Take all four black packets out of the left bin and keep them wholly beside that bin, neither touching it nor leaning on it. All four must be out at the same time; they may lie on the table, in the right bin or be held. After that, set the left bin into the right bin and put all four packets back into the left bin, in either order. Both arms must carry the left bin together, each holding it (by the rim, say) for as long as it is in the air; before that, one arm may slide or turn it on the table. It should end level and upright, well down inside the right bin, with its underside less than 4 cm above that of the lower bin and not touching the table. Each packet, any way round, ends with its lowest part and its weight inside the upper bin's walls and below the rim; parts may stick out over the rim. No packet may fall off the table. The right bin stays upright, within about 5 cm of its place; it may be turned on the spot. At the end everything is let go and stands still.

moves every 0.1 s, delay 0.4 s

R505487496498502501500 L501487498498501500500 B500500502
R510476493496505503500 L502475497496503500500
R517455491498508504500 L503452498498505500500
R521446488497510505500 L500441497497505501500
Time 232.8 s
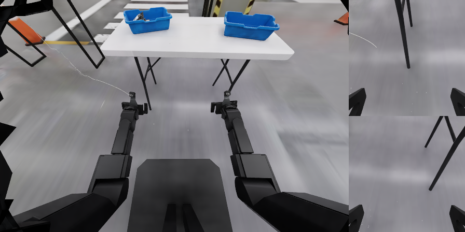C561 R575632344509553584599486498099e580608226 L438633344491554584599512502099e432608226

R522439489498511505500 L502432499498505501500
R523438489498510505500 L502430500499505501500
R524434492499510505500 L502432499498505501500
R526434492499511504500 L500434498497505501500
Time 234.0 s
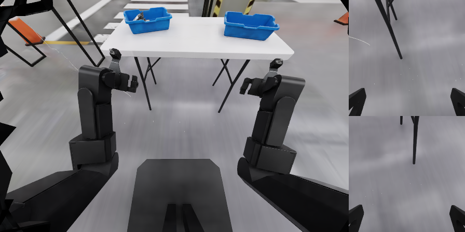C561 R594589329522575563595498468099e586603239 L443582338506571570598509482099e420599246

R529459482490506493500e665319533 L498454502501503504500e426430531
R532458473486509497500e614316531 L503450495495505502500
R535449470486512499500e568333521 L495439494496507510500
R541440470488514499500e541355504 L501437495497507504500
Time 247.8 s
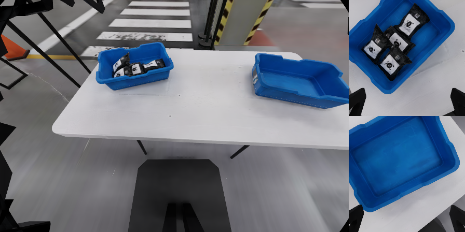C560 R621522316523594524572500430099e636477241 L449515334519590538589500454099e381492268

B520501500
B520501500
B520501500
B520501500
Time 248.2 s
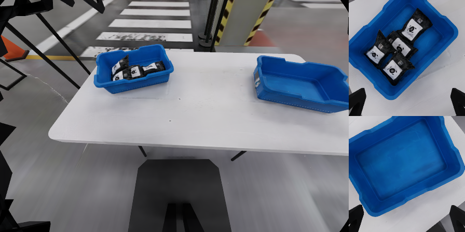C560 R622520319523594524572500430099e637475243 L450514336519590538589500454099e382490270

B520501500
B516501500
B511501500
B506501500
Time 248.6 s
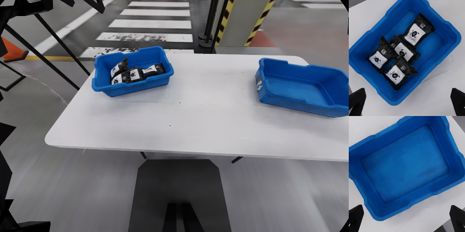C560 R620521316523594524571500430099e636476241 L449515334519590538589500454099e380492268

hold
hold
hold
L494499505500503500483
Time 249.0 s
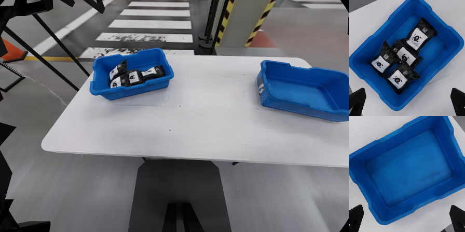C560 R621521316523594524571500430099e637476241 L450515335519590538589500454099e381492268

L487499510500507500483
L476499517499508499492
L468502522498509498500e495497489
L467507524498509497500e496495491
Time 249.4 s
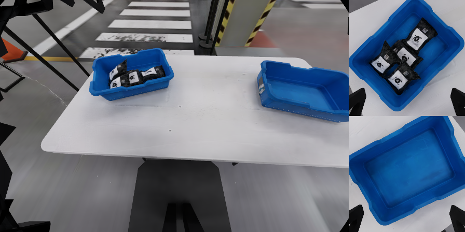C560 R621521316523594524571500430099e637476241 L450515334520590538587502450090e381492268

L464511524499508500500
L471517519499509499500
L476526516498509498500
L480533511498510499500e500503503
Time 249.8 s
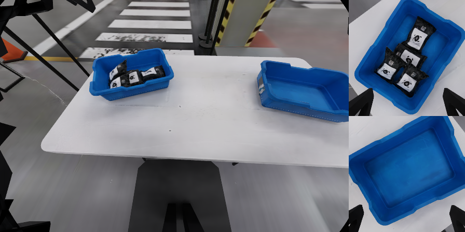C560 R621521316523594524571500430099e637476241 L443517341527591532575502434081e380493267

L482534509498510499500e502501504
L483534506497510500500
L487529507499510499500
L491535506498510500500
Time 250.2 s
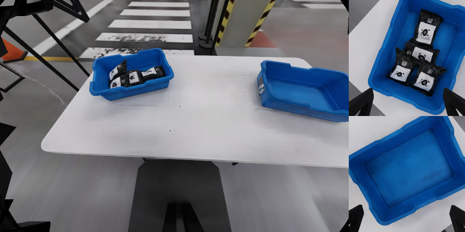C560 R621521316523594524571500430099e637476241 L436525347534590527559502420081e380495267

L494531505499510501500
L498522505499507501500
L499518504499505500500e506498510
L499516503499506501500e506498509
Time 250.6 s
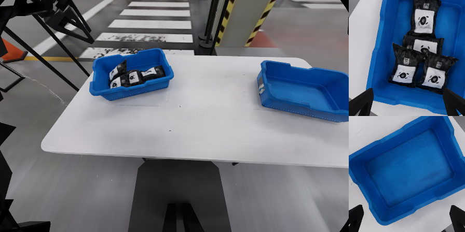C560 R621521316523594524571500430099e637476241 L431538347539590519544501410081e380497270

L497515502499505503500
L500508505501504500500
L500507502
L499508503499501501500
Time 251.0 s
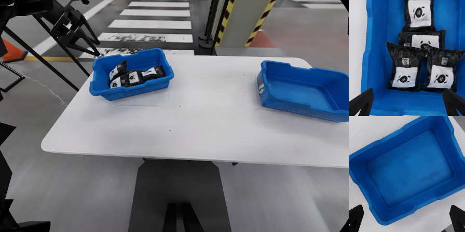C560 R621521316523594524571500430099e637476241 L431547347540591513533499406081e382500273

L501507502500503501500
L501509503500503501500
L501509502499503500500
L501506502
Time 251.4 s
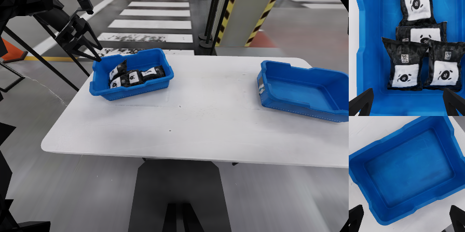C560 R621521316523594524571500430099e637476241 L430549348541591512529500404081e383501275

L501503503
L501501502
L501501502
L501501502
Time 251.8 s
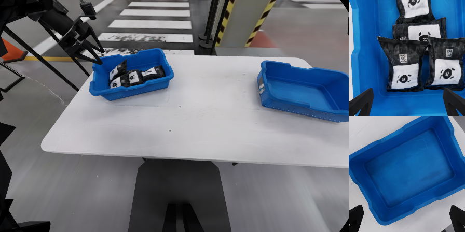C560 R621521316523594524571500430099e637476241 L430552348541591510526499403081e383502276

L501501502
hold
hold
hold
hold
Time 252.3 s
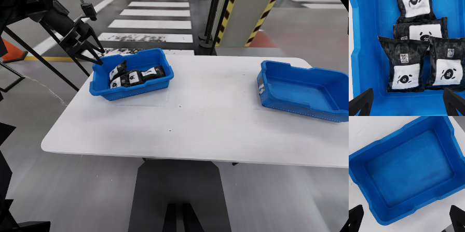C560 R621521316523594524571500430099e637476241 L430553348541591510526499403081e384502276

L506502503500501500500
L512505507
L514516507
L511524505
L504529501
L501525500
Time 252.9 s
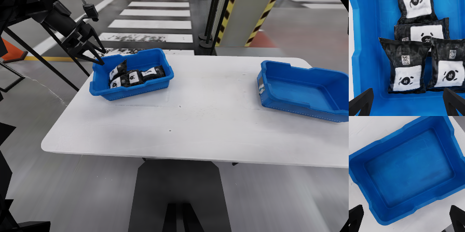C560 R621521316523594524571500430099e637476241 L432554350541591510525500403081e385503278

L500516500500500500500
L501512500
L501511500
L501511499
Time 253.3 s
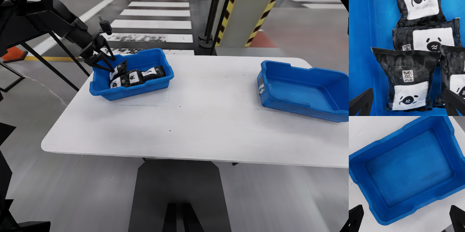C560 R621521316523594524571500430099e637476241 L435565351541591510524500403081e386507281

L500509500
L500504501
L501503501
L500504500
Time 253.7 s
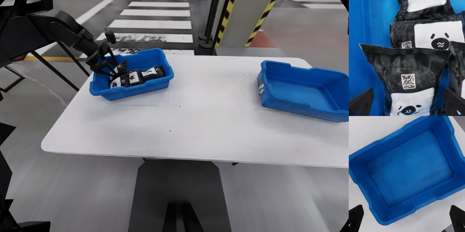C560 R621521316523594524571500430099e637476241 L435570351540591510524500403081e386510281

L500506500
L500507500
L500504500
hold
